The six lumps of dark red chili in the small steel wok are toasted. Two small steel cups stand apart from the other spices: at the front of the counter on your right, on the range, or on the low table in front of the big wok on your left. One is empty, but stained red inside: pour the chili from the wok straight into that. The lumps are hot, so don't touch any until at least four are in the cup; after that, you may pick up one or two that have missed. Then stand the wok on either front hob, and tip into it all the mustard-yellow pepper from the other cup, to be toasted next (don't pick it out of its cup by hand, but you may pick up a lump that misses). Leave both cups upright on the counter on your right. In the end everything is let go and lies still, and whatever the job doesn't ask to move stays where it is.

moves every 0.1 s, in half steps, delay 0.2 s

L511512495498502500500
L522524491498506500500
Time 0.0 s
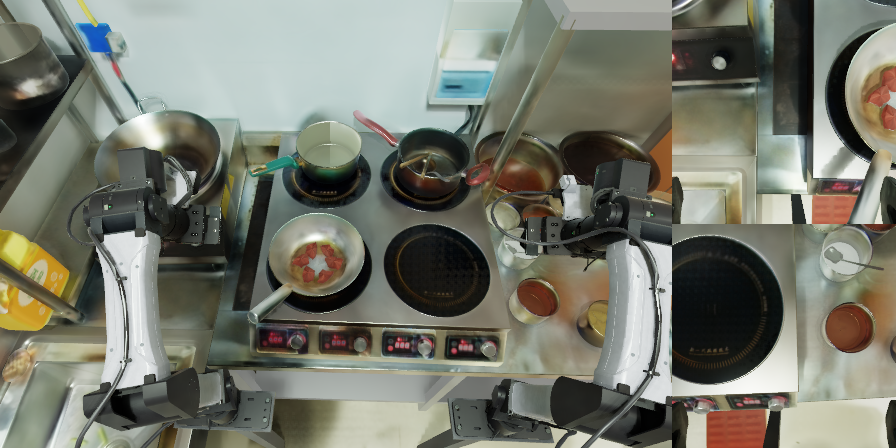C555 R601659347503590544600499495098 L428652355502588548600499496098

L537538483496508501491
L545540481498510500491
L551540480500510500488
L553544481500508500492
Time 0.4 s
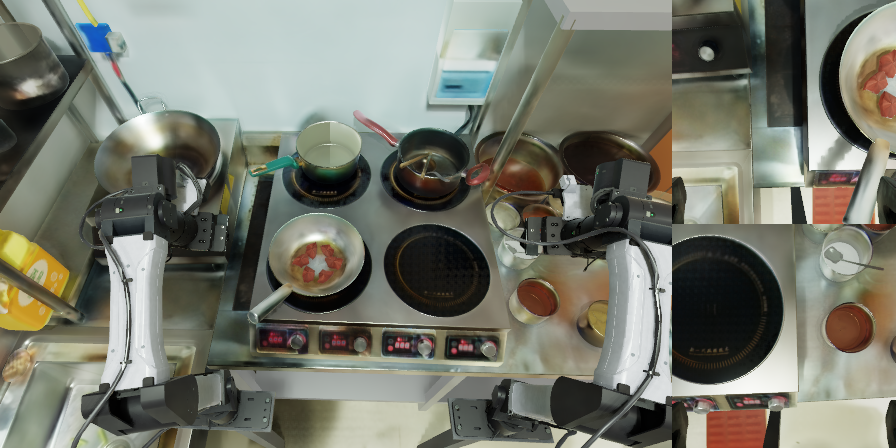C555 R601659347503590544600499495098 L433659353505590544600499491090

L556550483498510499489
L556552483498510499493
L554552485496512501489
L554552485498514500492
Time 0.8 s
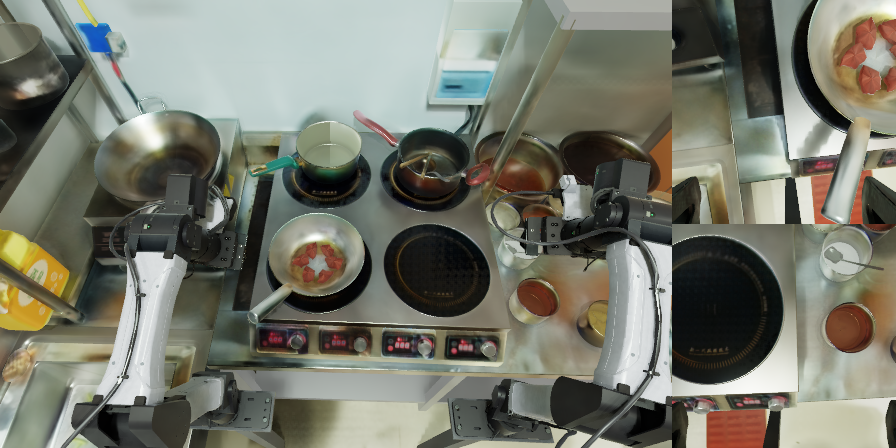C555 R601659347503590544600499495098 L444670348510592538598498480075

L553552488496516501489
L553554488496518501493
L553556488496524501494
L549556491496528501500
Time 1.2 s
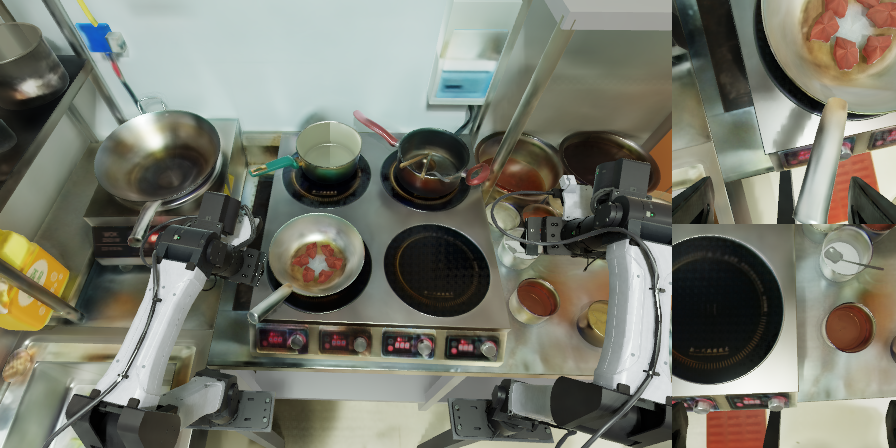C555 R601659347503590544600499495098 L452679345513594533595497470064

L534538494498520500500
L529532500499522502500
L527532500499524502500
L526540498497526503500
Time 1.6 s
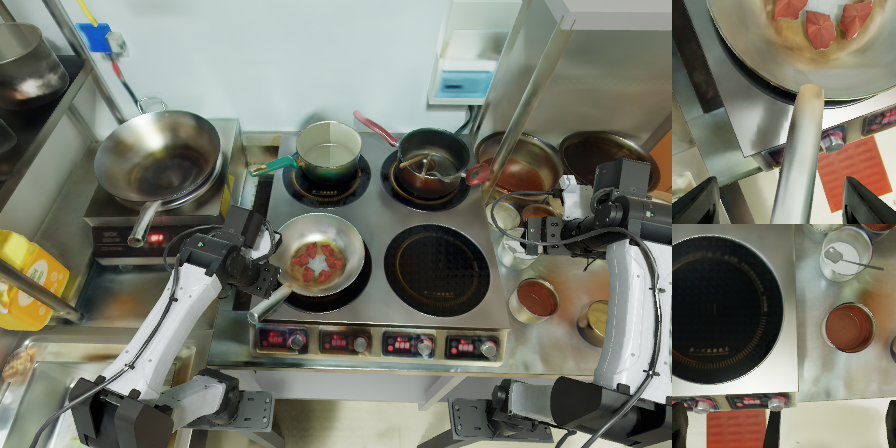C555 R601659347503590544600499495098 L458686343515595529592498460062

L524536497494522501500
L520528499496520501500
L518524500498516499500
L516524496498514499500
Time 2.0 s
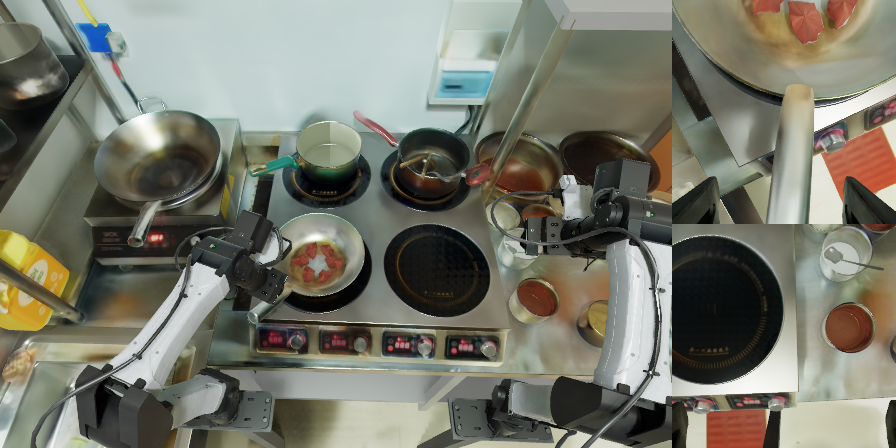C555 R601659347503590544600499495098 L460692343515596525587499451062

L514522497498512499500
L514520497498512499500
L514520497498512499500
L514520497496512499500
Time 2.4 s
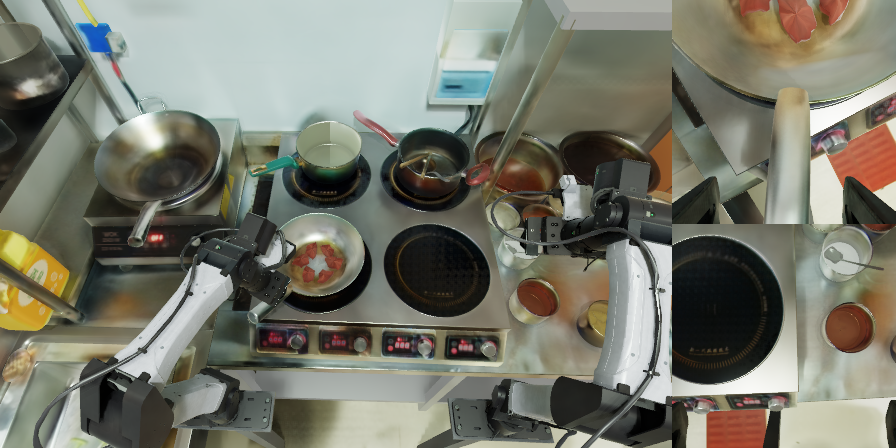C555 R601659347503590544600499495098 L461695344516596524585500447062

L511514495496510499500
L509508496497506497500
L509504494497506497500
L508504492497504497500
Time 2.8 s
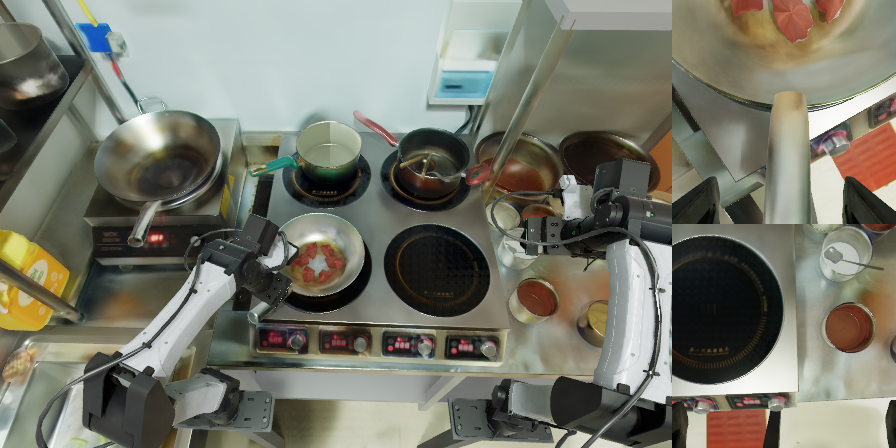C555 R601659347503590544600499495098 L462697344516596524583500445062

L506504492
L506504492
L506502492
L505500495
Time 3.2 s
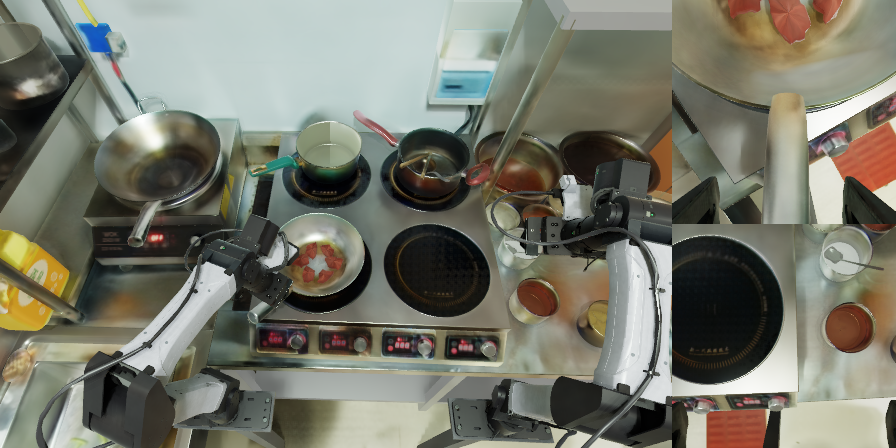C555 R601659347503590544600499495098 L462697343517596523583499444062

hold
hold
hold
hold
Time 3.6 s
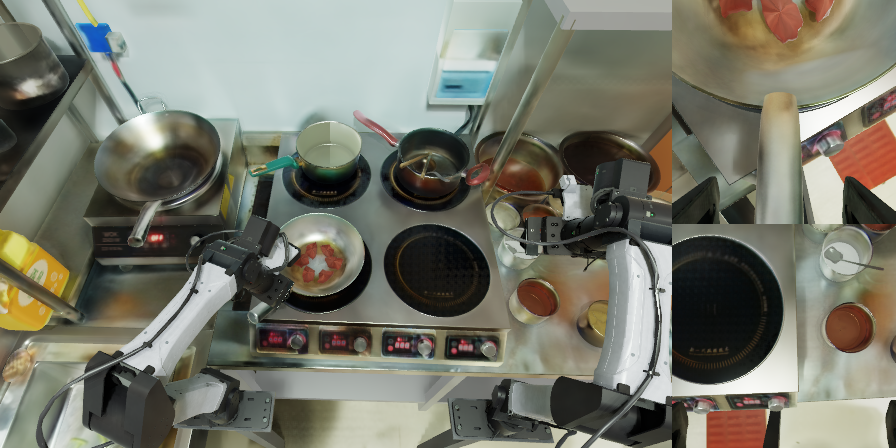C555 R601659347503590544600499495098 L463697343518596522583498444062

L500522502
L503544505
L506562509
L512564516
L513558522
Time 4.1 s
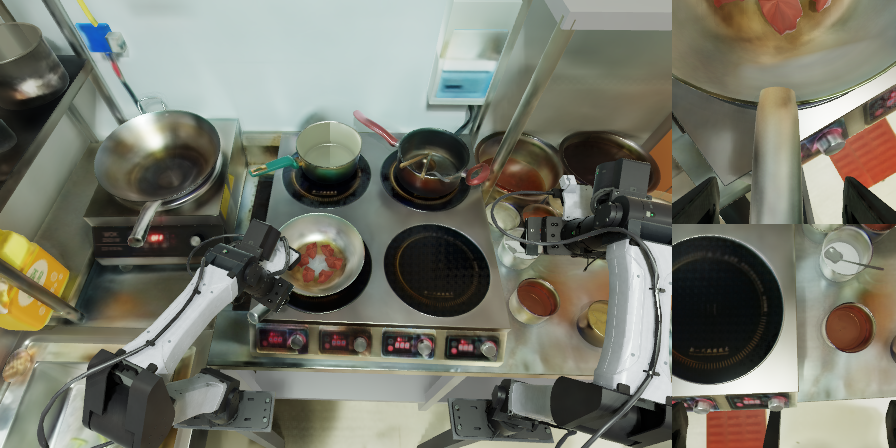C555 R601659347503590544600499495098 L463705342517597520582497443062

L512550526506498499500
L510538526506498499500
L510530524506498499500
L506518519506498499500
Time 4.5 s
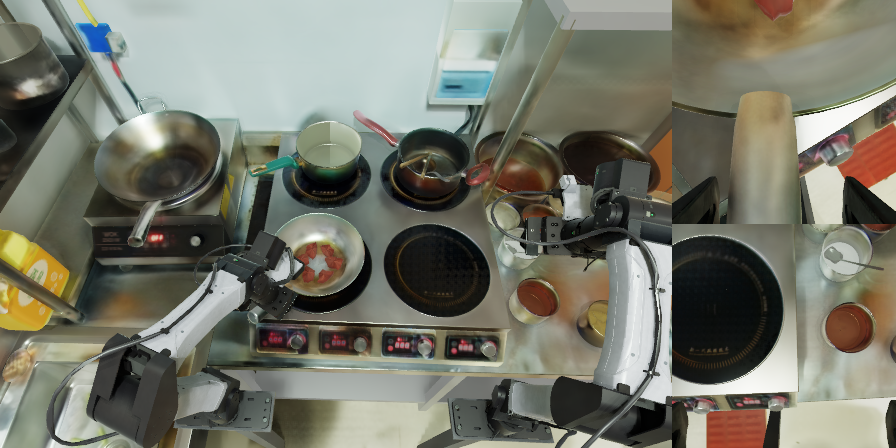C555 R601659347503590544600499495098 L464713343517597519582497442062

L504508516
L501504512
L499504506
L499504504
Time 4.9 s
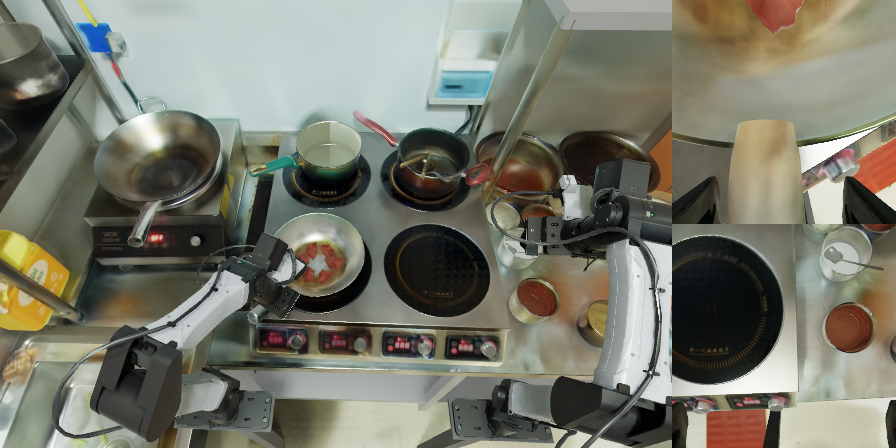C555 R601659347503590544600499495098 L465714344518596522581498442062

L499506502
L499504502499496502460
L498504500499496502460
L496502501500498502460
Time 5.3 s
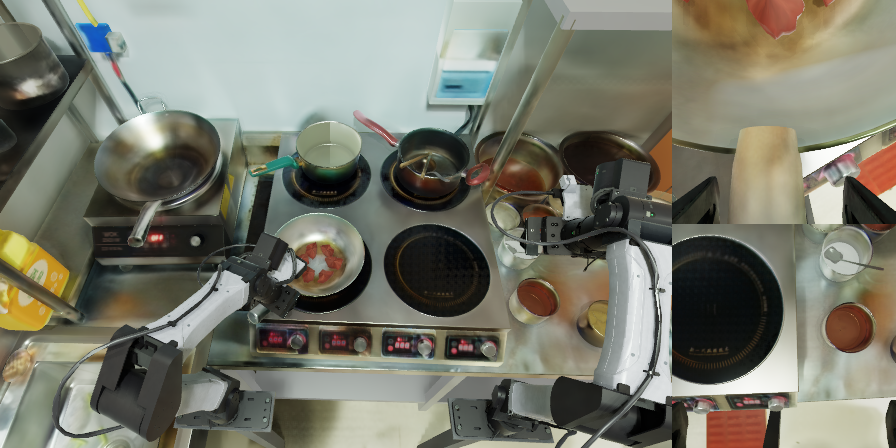C555 R601659347503590544600499495098 L465714345518596522582498442043

L498500500500500500474
L498500500500500500474
L500500500500500500474
L500486500
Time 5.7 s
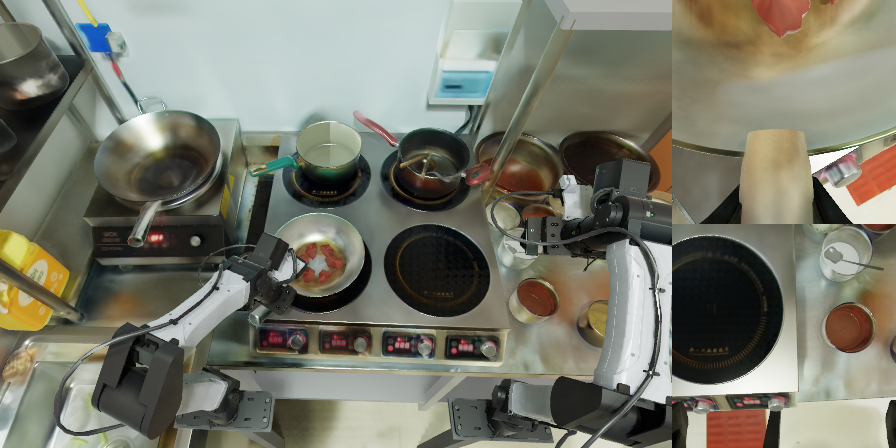C555 R601659347503590544600499495098 L465715345517596522582498443027

L500472500
L500452500
L500432502
L501412506
L505398511507500496490
L508412519513500493490
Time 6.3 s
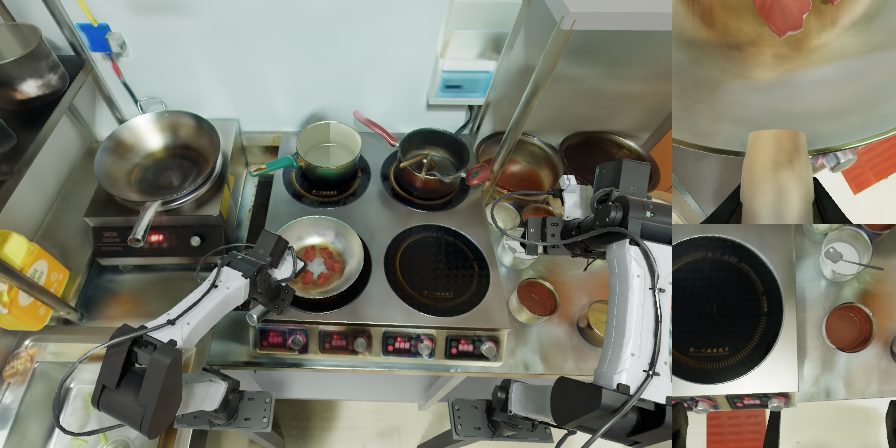C555 R601659347503590544600499495098 L463711343515598516582497443026

L513428530519500492490
L520440543526500488490
L521442546527500485490
L523442548529500485490
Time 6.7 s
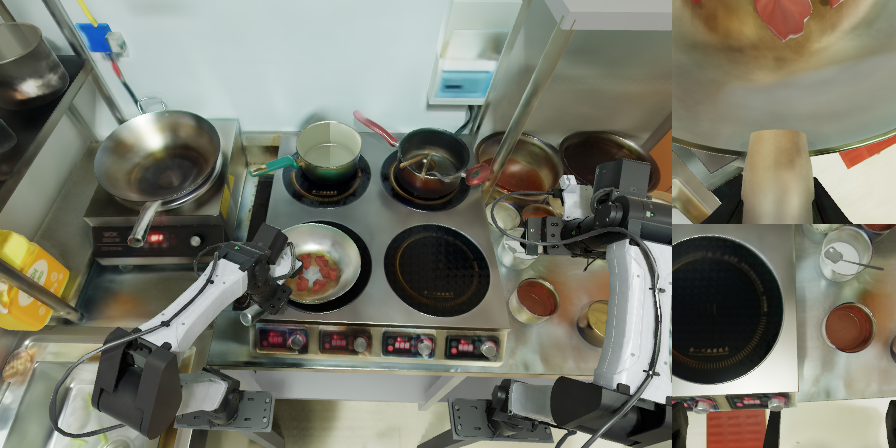C555 R601659347503590544600499495098 L462707339511599509582496444026

L523442548529500485490
L523446546527500485490
L520454543524500488490
L515472531518500490490
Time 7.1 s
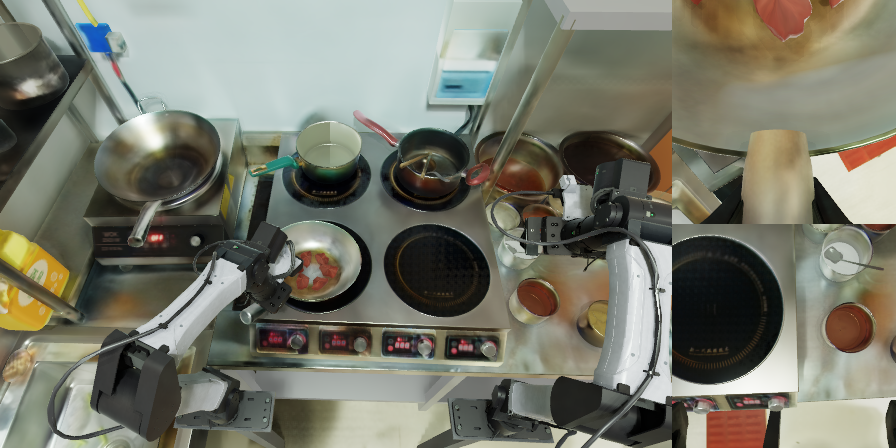C555 R601659347503590544600499495098 L462703341513598514582497443026

L511492520509500494490
L506502509
L505504503
L504504501
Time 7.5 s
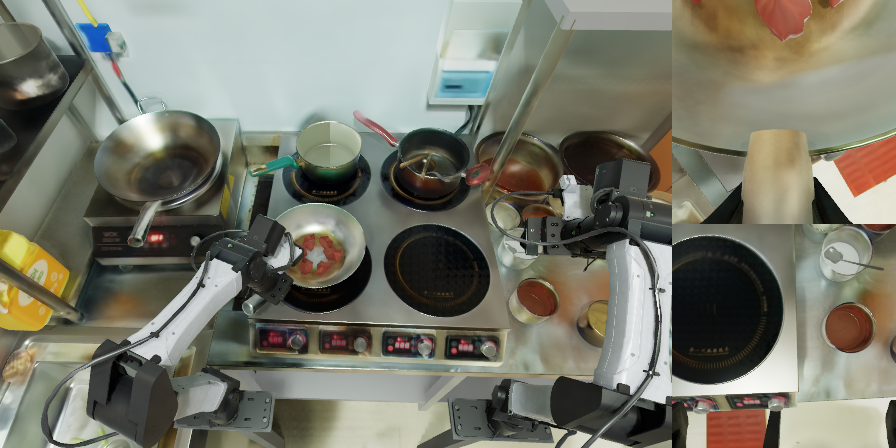C555 R601659347503590544600499495098 L464699345516596522582499443026

L504504501
L510486500500494498490
L516468500500484500490
L535452500500470500490
L546442502500458502490
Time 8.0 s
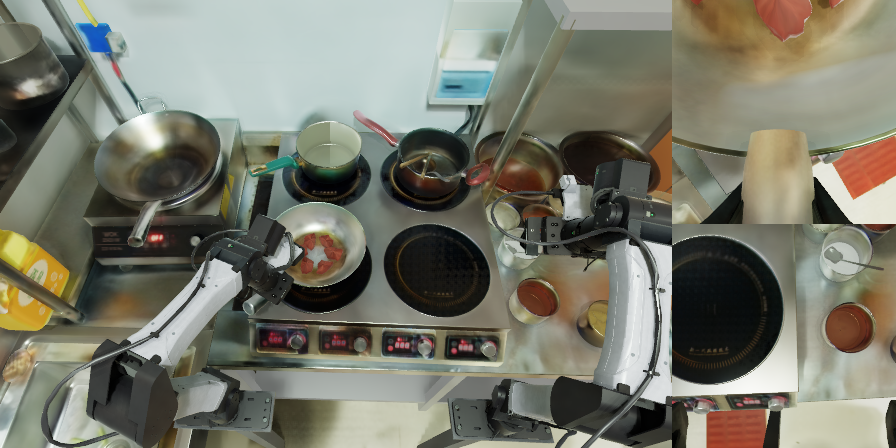C555 R601659347503590544600499495098 L465698345517596522583497445026

L550456503499446504490
L543474500496438507490
L533496499493432512490
L524506498493428516490
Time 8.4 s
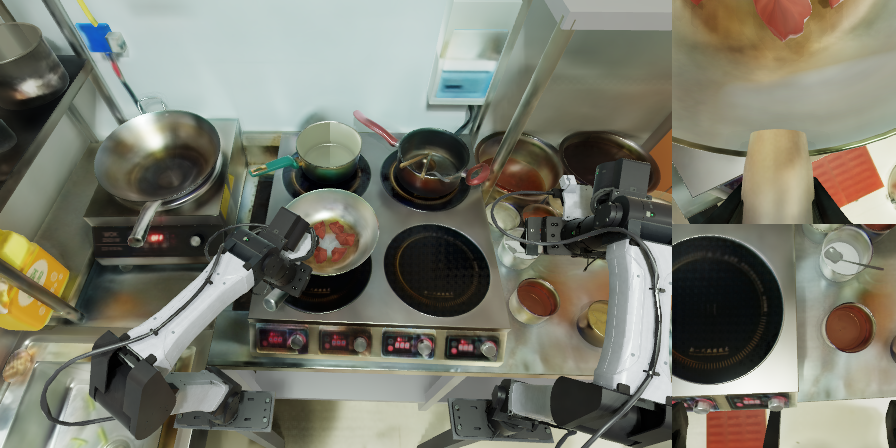C555 R601659347503590544600499495098 L480689345519595525592492461026

L521512503498428517490
L520514508503428520490
L519522512507428521490
L516528515509428522490
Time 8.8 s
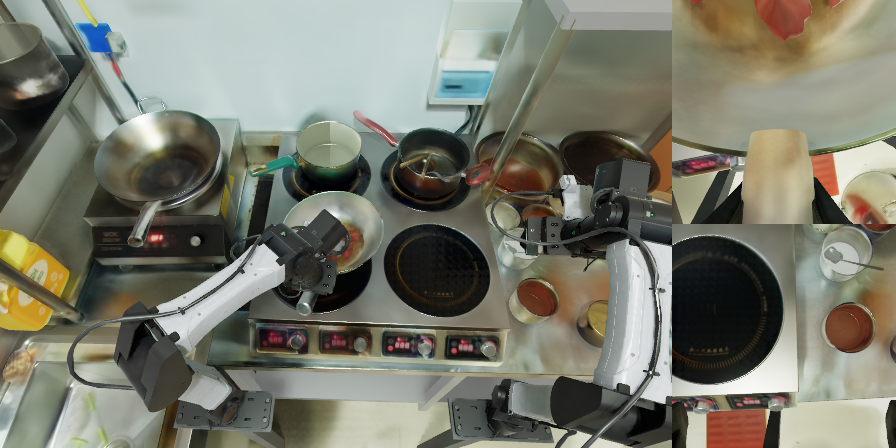C555 R601659347503590544600499495098 L490691343514597522598489485026

L510540516510428526490
L504548518511428528490
L496556519513432530490
L486556520515440531490
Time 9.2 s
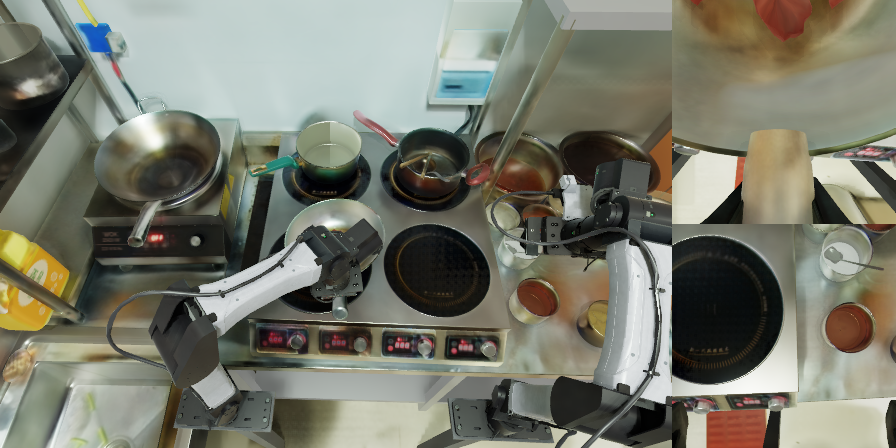C555 R601659347503590544600499495098 L502697342509598520598488515026

L468540520516454533490
L456536523516464535490
L446532523519472537490
L441530520517478539490
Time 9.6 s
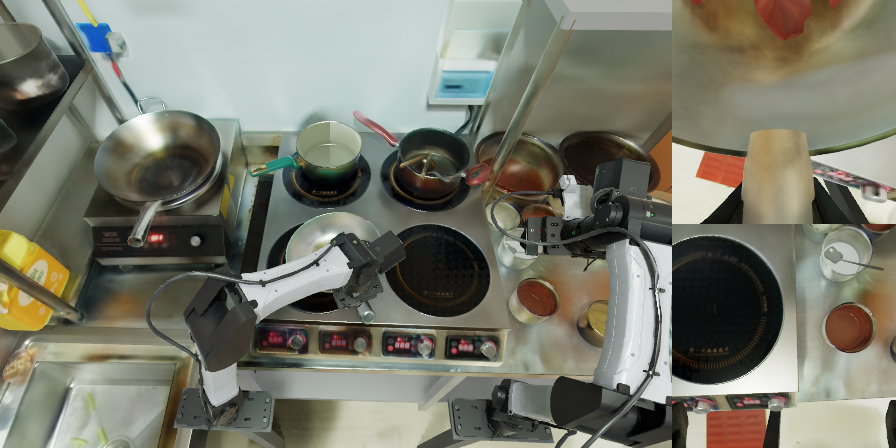C555 R601659347503590544600499495098 L509705342505598518592488538026

L434532515516486541490
L427534513514492544490
L424538509512496544490
L419542504510498545490
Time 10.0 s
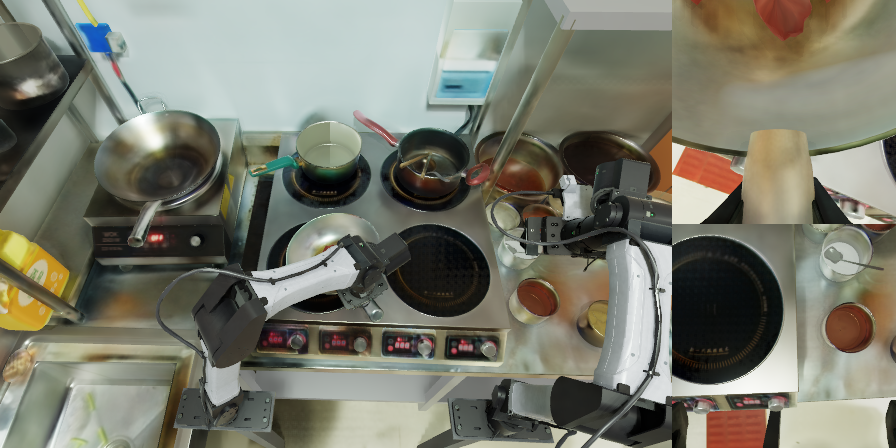C555 R601659347503590544600499495098 L512707344507598521588484545026

L416546501509498547490
L415550497505498548490
L416550493503498547490
L418550490501498547490
